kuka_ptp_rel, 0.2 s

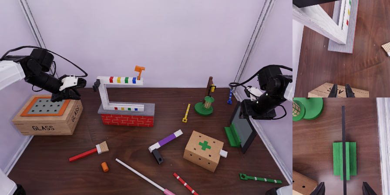R joints -5 83 69 -53 -1 -1, 332 -427 156, 38 -2 -92, -7 -100 0, 53. L joints -4 97 90 -58 30 81, 388 289 217, 33 -52 -79, -93 -7 -35, 13. Camera -158 -20 663, 77 2 -64, 2 -100 -1

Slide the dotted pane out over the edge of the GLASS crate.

R: PTP_REL {A1 -0.17, A2 -0.94, A3 0.64, A4 -0.99, A5 -0.20, A6 -0.05}
R: GRIP(54.4)
L: PTP_REL {A1 2.27, A2 3.43, A3 4.90, A4 -2.27, A5 -2.46, A6 2.09}
L: GRIP(12.1)
